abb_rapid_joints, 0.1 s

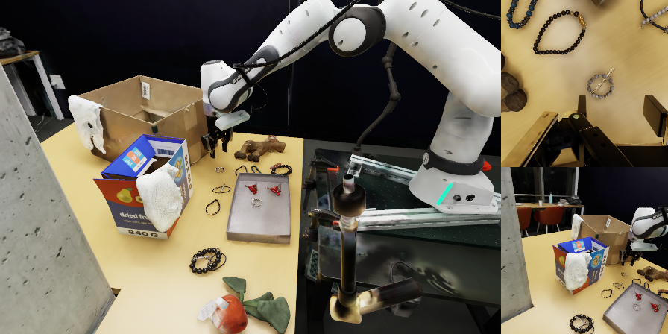R joints -13 59 1 -73 0 132 19, 722 -145 96, -1 3 -100, 51 86 2, 59. Camera 404 752 683, 17 -80 -57, -98 -21 0
MoveAbsJ [-12.7,59.2,1.2,-73.3,0.0,131.9,18.5], vmax, fine, tool0;
g_MoveTo 59.3;

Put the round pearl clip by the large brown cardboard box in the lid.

MoveAbsJ [-12.5,61.6,0.7,-69.9,-1.3,131.4,18.8], vmax, fine, tool0;
g_MoveTo 59.1;
